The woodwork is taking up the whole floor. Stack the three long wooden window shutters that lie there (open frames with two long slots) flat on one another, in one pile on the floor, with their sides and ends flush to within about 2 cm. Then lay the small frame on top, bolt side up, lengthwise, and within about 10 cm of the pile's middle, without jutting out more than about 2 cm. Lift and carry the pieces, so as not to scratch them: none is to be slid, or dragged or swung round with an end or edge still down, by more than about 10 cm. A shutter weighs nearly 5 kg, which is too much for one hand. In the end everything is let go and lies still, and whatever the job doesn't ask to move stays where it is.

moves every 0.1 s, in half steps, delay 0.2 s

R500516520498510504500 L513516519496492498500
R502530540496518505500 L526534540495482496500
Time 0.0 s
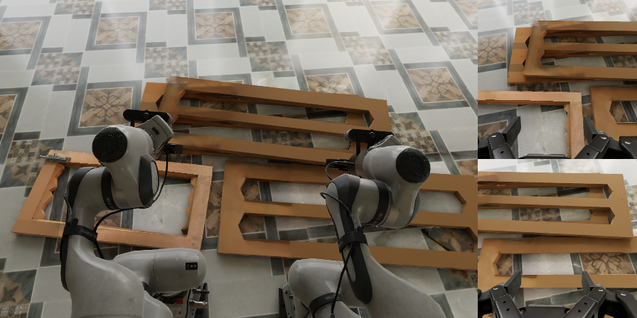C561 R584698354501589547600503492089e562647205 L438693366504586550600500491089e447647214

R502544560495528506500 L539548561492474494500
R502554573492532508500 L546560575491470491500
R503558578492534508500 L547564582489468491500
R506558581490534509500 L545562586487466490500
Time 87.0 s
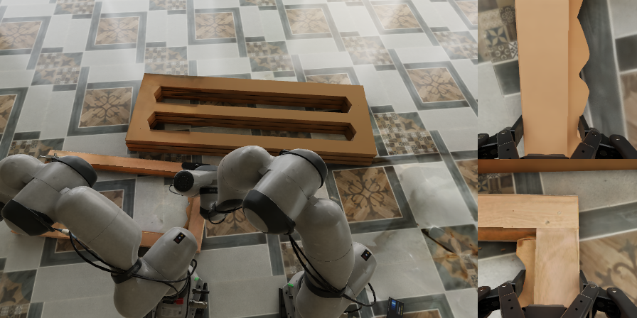C561 R460789370504595531599499489077e526642309 L286791351500600499599500489077e384664315

R504358495499500506490 L501338498
R508390492499500506490 L506370496
R510422491499500506490 L509404495
R510450491499500506490 L509432495
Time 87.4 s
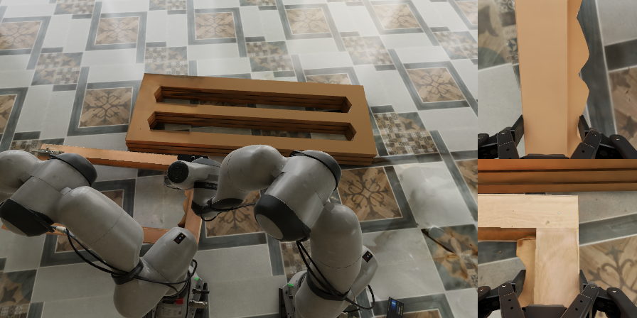C561 R459775371505595531599498489077e531636305 L285777352499600500599501489077e386659314

R508466492499500506490 L507448494
R506468496497500507490 L504450495
R503468497499500508490 L503448499
R504468500499500506490 L503452499
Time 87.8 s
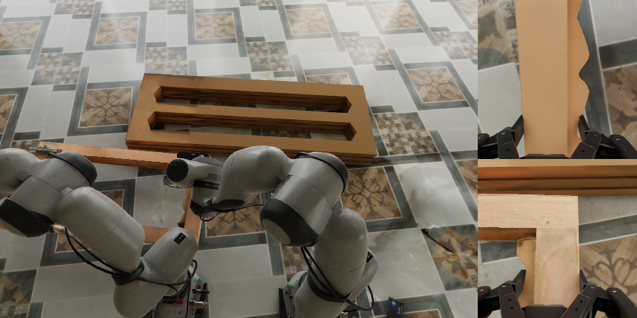C561 R460771370505595531599498489077e533634302 L286773351499600499599501489077e388655313

R504474500 L503468499
R505482498 L503484497
R503490497 L502496496
R500496500
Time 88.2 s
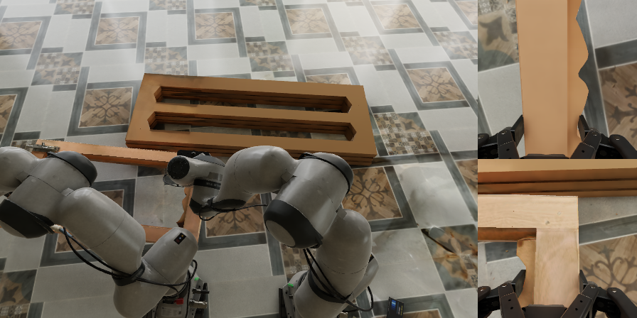C561 R460767370504595531599499489077e535632301 L286767351499600500599501488076e390653312

R497498501 L496504500
R494498504 L493504501
R494498504 L492502503
R494498504 L492502503
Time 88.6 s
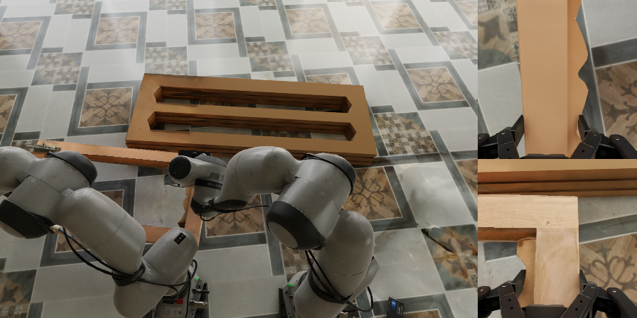C561 R461767370504595530599499489077e536631300 L287767351501600499599499488076e390652312

R496478505 L494484504
R497460507 L493464506
R510434517 L509438515
R524412526 L522420525
R546422540 L544432539
R565440551 L563452550
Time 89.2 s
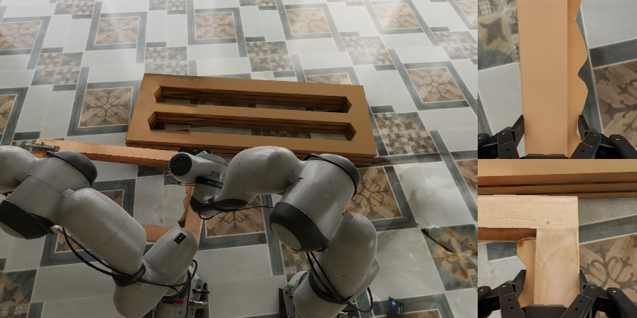C561 R462763371503596529599500490077e538630299 L288762351501600499599499489076e392650311

R577462558 L574474555
R557480543 L555494538
R555492544 L554502537
R553500548 L553502539
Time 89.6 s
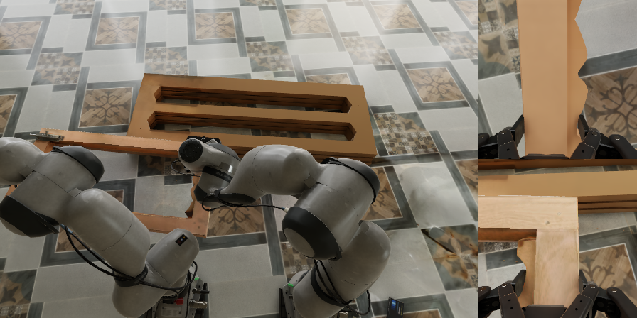C561 R471754377503595530599500489077e543626295 L297754358501600499599499489076e398644311

R560502557 L558500546
R545500551 L544496539
R550496555 L550494544
R553496558 L553494548505498504490
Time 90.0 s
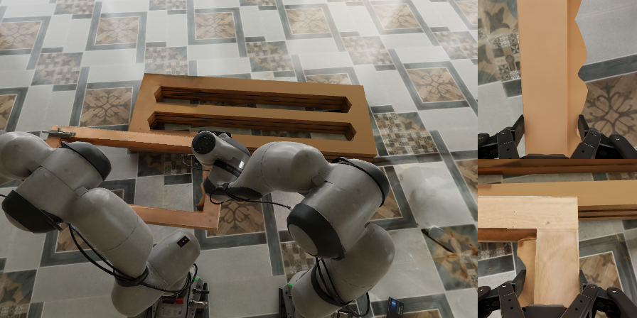C561 R480754383504596529599499489077e546626294 L306755364502600498599498489076e402641312

R561494564 L562494552503498503490
R545494555 L547494543505498504490
R549494557503498503490 L550494546505498504490
R552496560 L552494550505498504490
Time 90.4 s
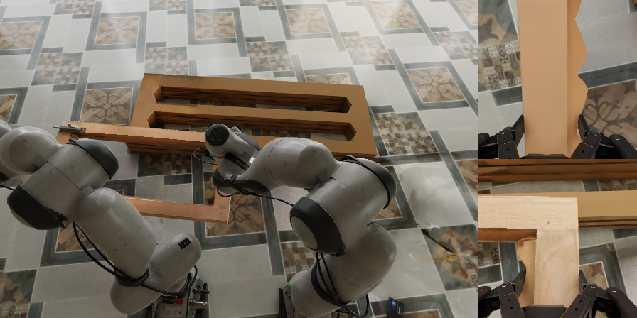C561 R489754389504596529599499490077e549626296 L315755370502600498599498489076e407639313

R560496568 L561494555505498504490
R544496559505498504490 L545492546505498504490
R549496563505498504490 L548494550505498504490
R550498566505498504490 L549494552504498506490
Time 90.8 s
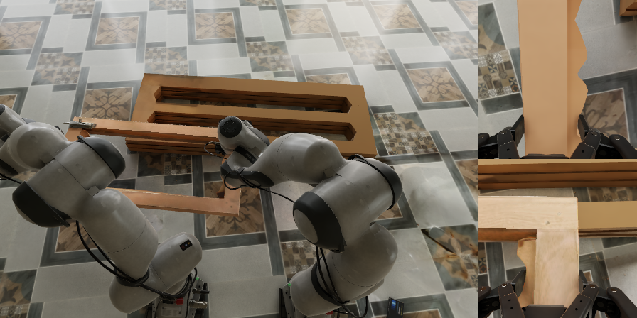C561 R499754396504596528599499490077e551626297 L325755376503600498599497489076e411637313

R557498573505498504490 L558494556504496506490
R541498566505498504490 L542496547504496506490
R544500574506498505490 L544496553506496505490
R543500580506496505490 L545496555506496505490
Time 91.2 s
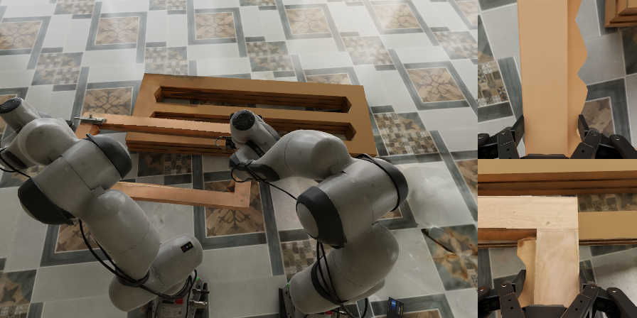C561 R509754401504596528599499489077e553626298 L334754382503600497599497489076e414635313

R551500588506496505490 L552498560506494507490
R536500582506496505490 L539498550506494505490
R540500588507496503490 L543498556506494505490
R543500591507496503490 L545498557506494505490
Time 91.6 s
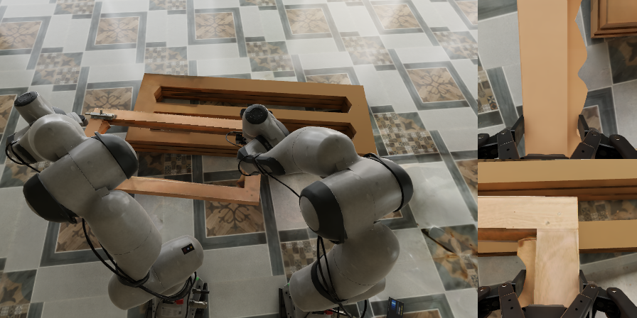C561 R518754406504596528599499489077e555626299 L344754388503600497599497488076e418634314

R551500597505496502490 L553498563506494505490
R536502586505496502490 L539498555506494507490
R541502590507496503490 L544498559506494507490
R544502594507496503490 L548498561506494507490
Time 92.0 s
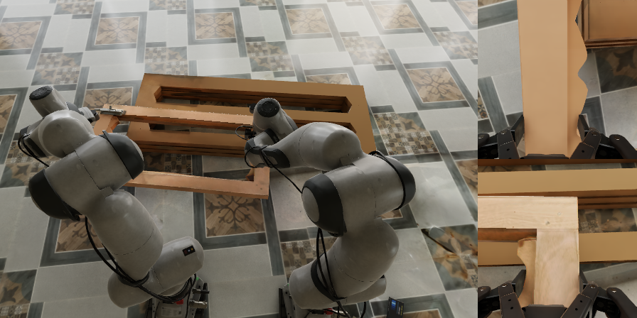C561 R527754413504596528599499489077e557627302 L353754394503600497599497489076e421633315

R552502600507496503490 L554498566506494505490
R537500589507496503490 L541498555506494505490
R542500593507496503490 L544498559506494505490
R546500595505496502490 L548500561506494505490
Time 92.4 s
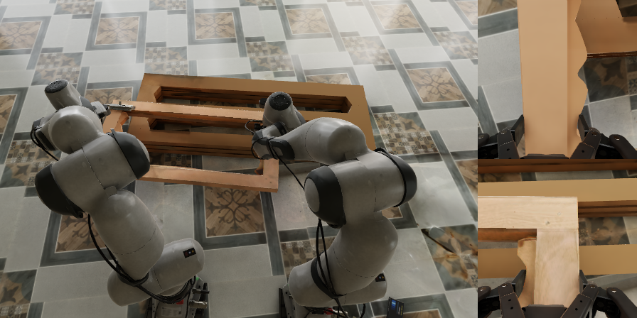C561 R536754419503596528599500490077e559629306 L362754400502600497599497489076e423633316

R553500602505496502490 L556500566506494505490
R539500590505496502490 L542500558506494505490
R543500591505496502490 L545502562505494504490
R544500592 L548502565505496504490
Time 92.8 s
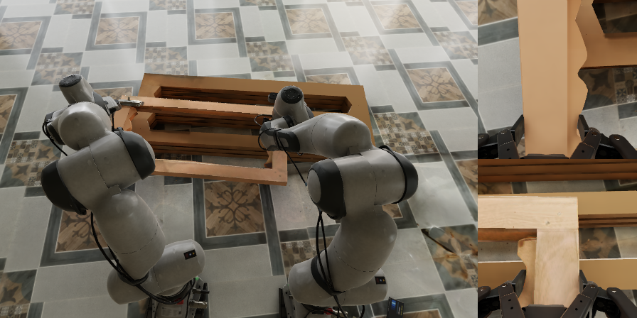C561 R545754427503596528600500490077e562631310 L371754406502600498599498490076e426633317

R553500598 L555502573505496504490
R539500585 L540502564505496504490
R542502589 L544504568505496504490
R545504590 L547506571503496503490
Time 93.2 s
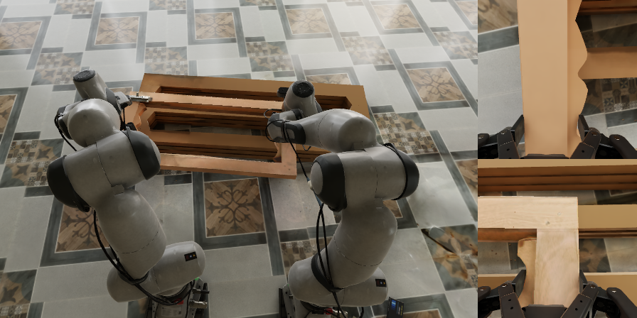C561 R555754434502596529600501491077e565633314 L381753412502600498600498490076e428633318

R554506596 L555508579
R540508583 L542510569
R544510588 L546510573
R548510589 L548510574
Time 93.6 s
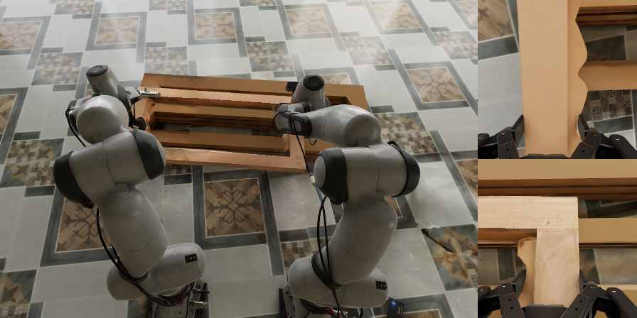C561 R564753441502595530600501492077e568636317 L390753418502600499600498491076e431633320

R555510597 L556510580
R541508584 L543510570
R546510588 L549510572
R550512590 L553512574
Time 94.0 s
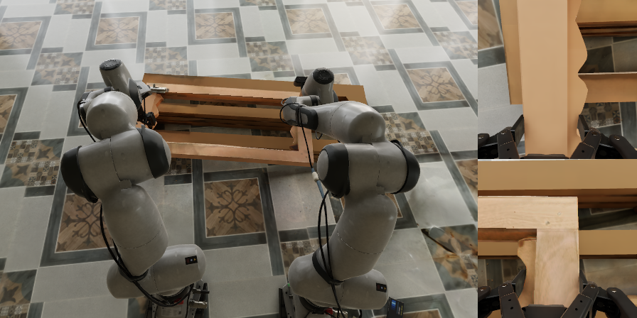C561 R572753448502595530600501492077e571640322 L399753425502600499600498491076e433635323

R558512596 L559512579
R543512585 L546512569
R549512587 L551514573
R552514591502498501490 L553514574
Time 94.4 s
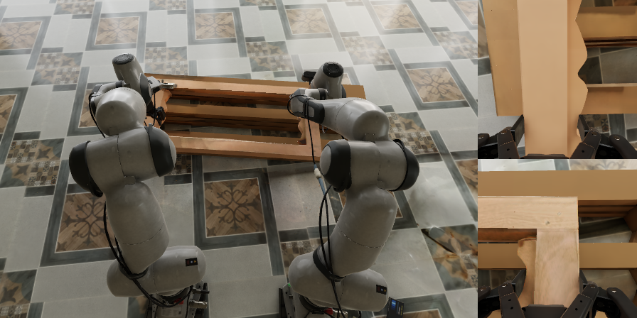C561 R581753454502596529600501492077e575645326 L408752431502600499600498491076e435637326

R560514597e517590565 L562514578
R545514586e512580556 L547514567
R549518587 L552518571
R554522590 L555524573
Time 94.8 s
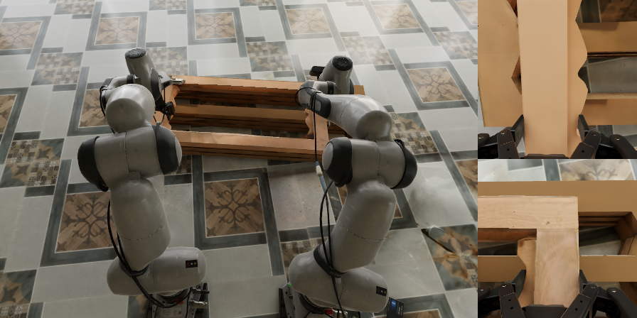C561 R590753461501596529600501493077e578651330 L417752437502600499600498492076e437640329

R563524596 L565526579500498504490
R549522583 L551526568
R536546573 L539550559
R521566562 L523568547
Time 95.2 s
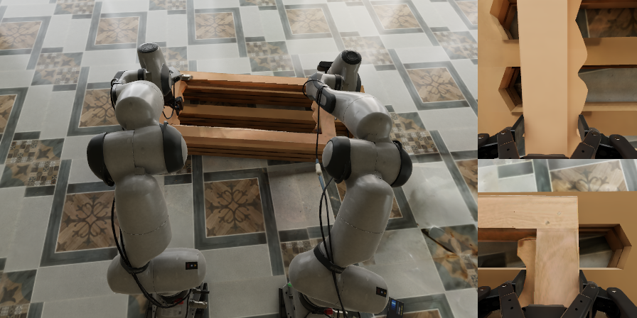C561 R599753468501596529600501493077e581658335 L425752444502600500600498492076e440643333

R511576555 L513580541
R503566547 L506570536
R501558542 L502566534
R498548539 L500558530
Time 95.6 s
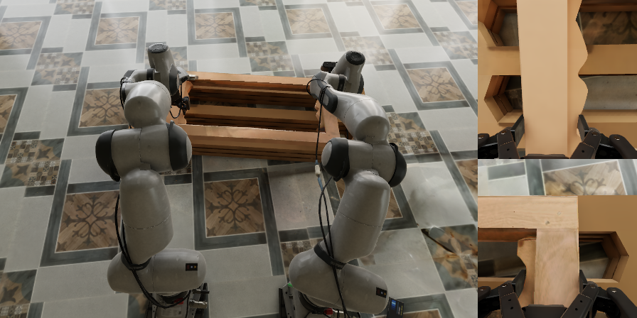C561 R604759473500596529600502493077e583667339 L430758447501600498600499493076e441647337

R497542536 L498552530
R495538535505500498490 L499548528
R496536533505500498490 L499546528
R496530533508500497490 L499542528
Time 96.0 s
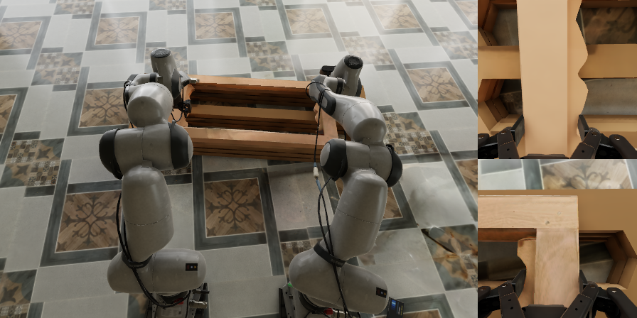C561 R604765473500596528600502493077e584671341 L431763448501600498600499493076e442650339

R496532533508500497490 L499542528
R496532533508500497490 L499542528
R496534533508500497490 L498544525
R496532533508500497490 L498540525
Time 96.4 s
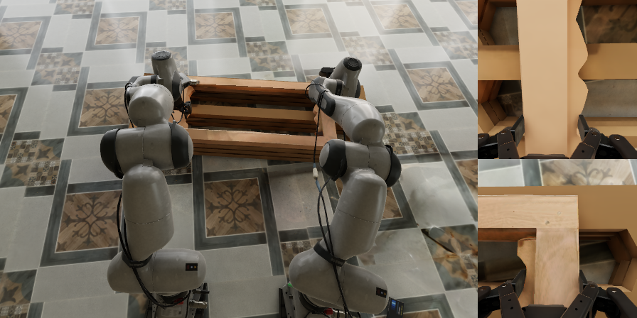C561 R604767473500596527600502493077e584673342 L431766448501600498600499493076e442651340

R496528533508500497490 L498536525
R498522534508500497490 L498530525
R499520532506500496490 L498528523
R497520531506500496490 L498524523
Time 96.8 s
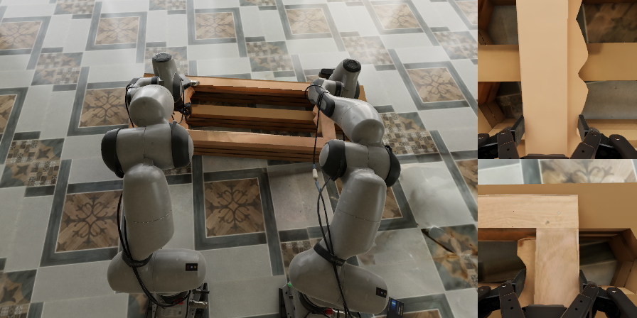C561 R604769474500596528600502493077e584674342 L431768448500600498600499493076e442652341

R496518529506500496490 L498518519
R498514523504500495490 L501516513
R499512517 L501516507
R502512510 L504516502
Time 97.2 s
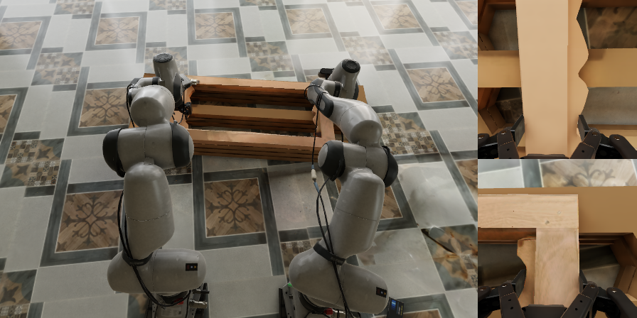C561 R604770476499596529600503493077e584676343 L430769451499600499600501493076e441653342

R504514502 L505516498
R505514498 L507516494
R504514495 L505516494
R505514494 L506516492
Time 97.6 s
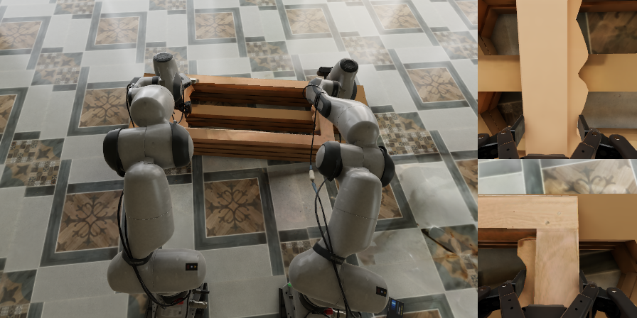C561 R603770478500595531600502494077e583678344 L430769452499600500600501493076e441654343

R505514494 L506514492
R505510494498500499514 L506512492499500497514
R505508494498500499512 L506510492499500497513
R505492494498500499513 L506494492499500497513
R500480489497500501507 L509476491497500497507
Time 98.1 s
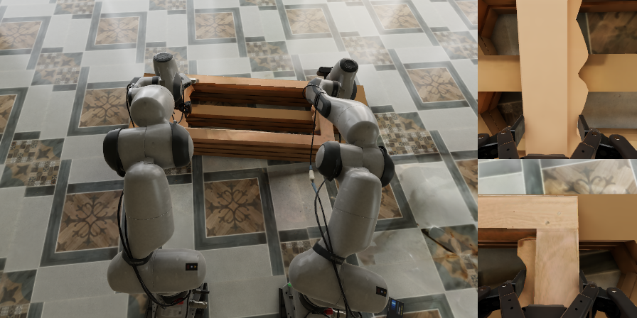C561 R603770479501595531600501494080e583678344 L429769452499600501600501493079e441654343

R494460484 L511444490
R488442477492500503500 L513418486
R487416466489500504500 L514386473494500495500
R483396451487500505500 L515364461494500495500
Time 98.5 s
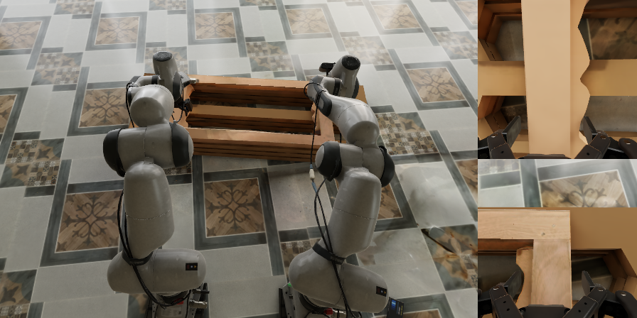C561 R606764482503594535600500493089e583677343 L429767455498600502600502493089e441654342

R475402412485500504500 L516368429494500495500
R469414377484500506500 L519380399494500495500
R465448353482500507500 L522412381491500496500
R462474345482500507500 L523440374491500496500
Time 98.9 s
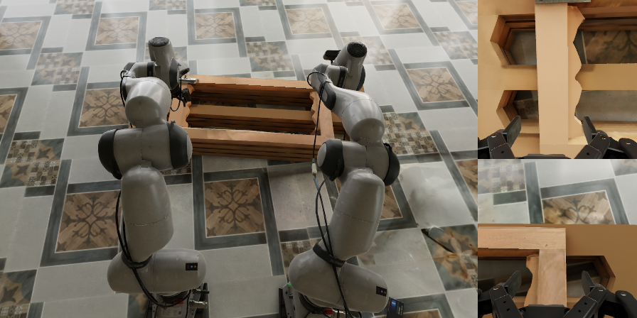C561 R606746482504593538600499493089e582669340 L429750455498600504600502493089e441648338

R459494355485500509500 L524462382491500496500
R457506369487500510500 L526474393492498494500
R458516392487500510500 L526484413492498494500
R459516405490500509500 L523488423494498495500
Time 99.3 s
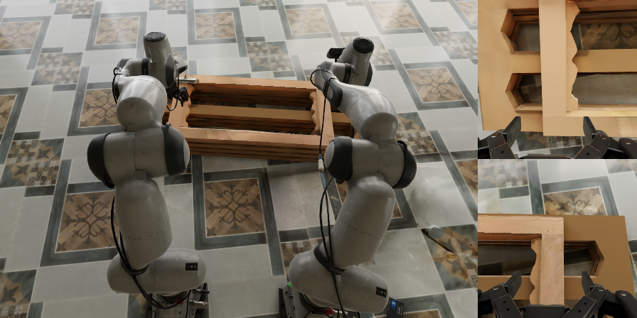C561 R605737471505593535600498494089e581654332 L429740445498600503600502493089e442639329

R459516416490500509500 L524490432495500496500
R461516421491500509500 L523490434495500496500
R462514424491500509500 L523488438
R464514429491500509500 L522488440
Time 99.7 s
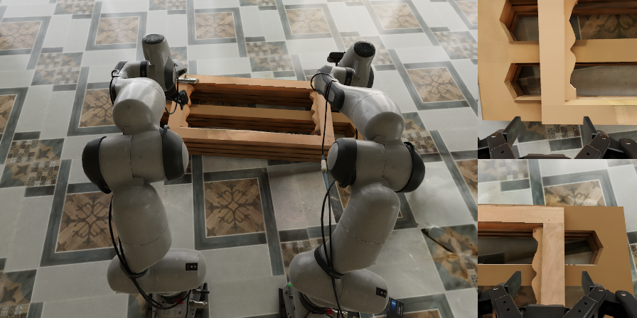C561 R604736464505594534600497494089e580647327 L429739440498600501600502493089e442635325

R463514431491500509500 L522488442
R462514433491500509500 L521488444
R461514435491500509500 L522490446
R463516440491500509500 L522492451
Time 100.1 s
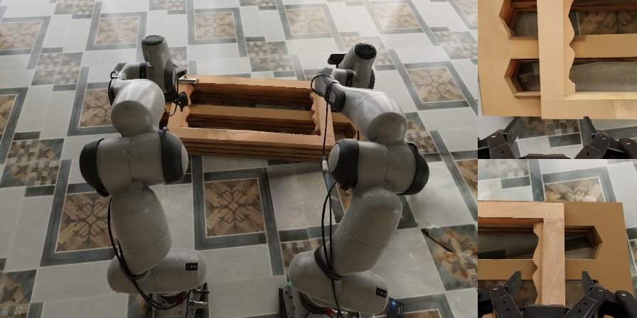C561 R604735460505594534600497493089e580644325 L429738437498600501600502493089e442634322

R463518446492500508500 L520494454
R465520451494500508500 L521496457
R464520453494500508500 L521498459
R466522454491500509500 L519498462
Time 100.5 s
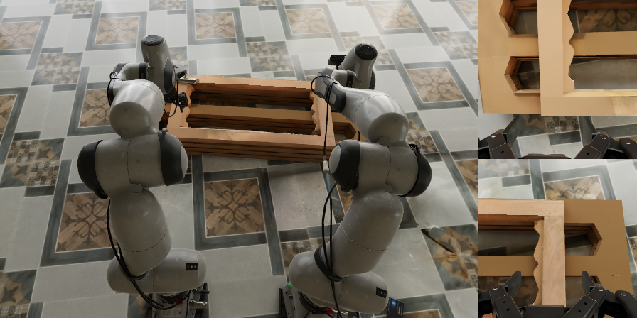C561 R604734458505594534600498493089e579642323 L430737435498600501600502493089e442632321

R466520454491500509500 L513502471
R471520457492500508500 L509504480
R478522460491500505500 L504506491
R488524468492500503500 L503506499
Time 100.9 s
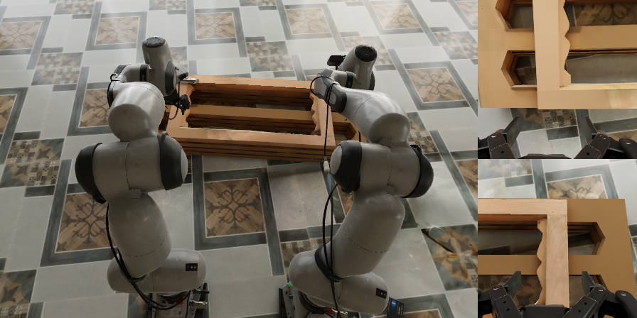C561 R601734457503594534600500493089e579641322 L432736431498600500600502492089e443631318

R494520480495500502500 L500504504
R500514491 L499502506
R500506500 L499502508
R502500505 L499502506
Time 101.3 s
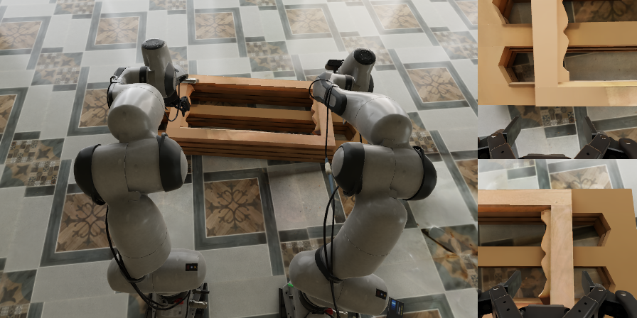C561 R599736452501595531600501493089e579639320 L432736429500600500600500493089e443630317

R501498507 L499502506
R501498507 L499502506
R501498507 L499502506
R501498507 L499502506
R501498507 L499502506
R501498507 L499502506
R500498504 L499500506
R500500504 L498500504
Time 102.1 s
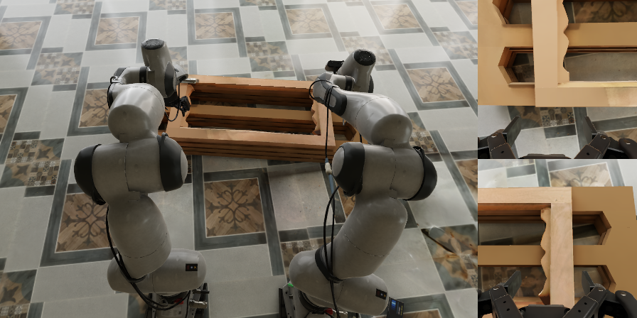C561 R599737452501595531600501493089e579639319 L432736430500600500600500494089e443630317

hold
R499504502
R499504502
R499504502
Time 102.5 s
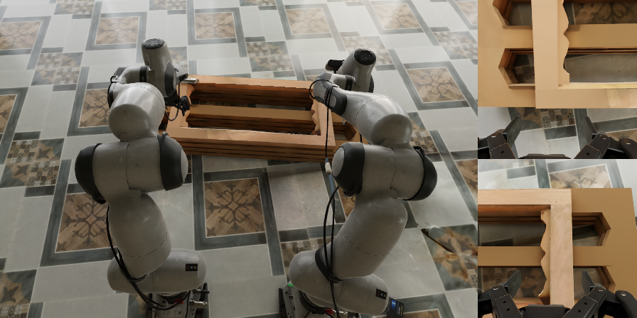C561 R599736452501595531600501493089e579639319 L432737431500600500600500493089e443630318

R499504502
R499504502
hold
hold
hold
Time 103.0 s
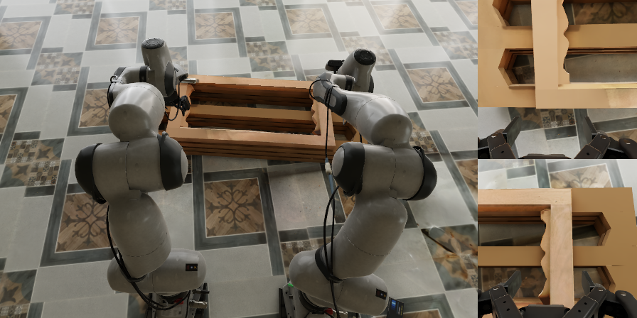C561 R599737452501595531600501493089e579639320 L432737431500600500600500493089e443630318

hold
hold
hold
hold
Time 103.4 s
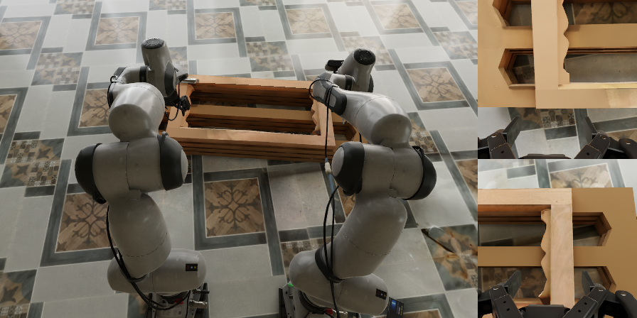C561 R599737453501595531600501493089e579640320 L432737431500600500600500493089e443630318

hold
hold
hold
hold
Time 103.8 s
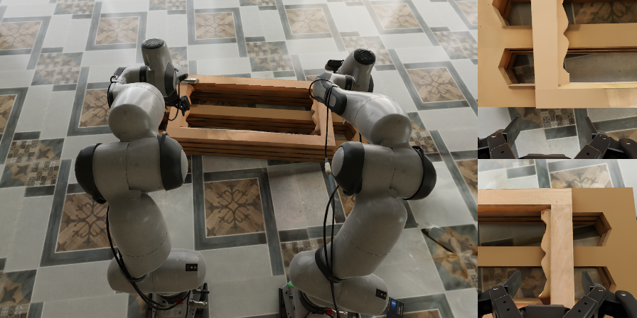C561 R599737453501595531600501493089e579640320 L432737430500600500600500493089e443630318

done
